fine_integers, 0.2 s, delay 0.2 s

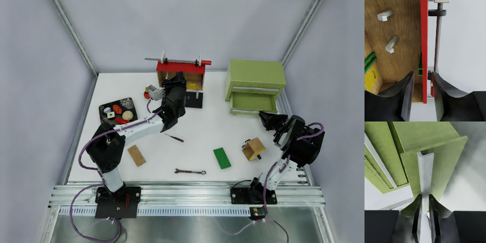R 398 -405 74, 93 16 -34, -35 3 -94, 12. L 446 27 302, 99 17 -3, 3 0 100, 29. Camera -174 2 951, 51 1 -86, 1 -100 -1
39818,-40496,7372,-14837,13689,-8554,1191,44629,2655,30218,11477,13533,13217,2857

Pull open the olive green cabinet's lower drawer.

39680,-40369,7253,-14843,13673,-8513,2784,44629,2657,30214,11479,13533,13217,2850
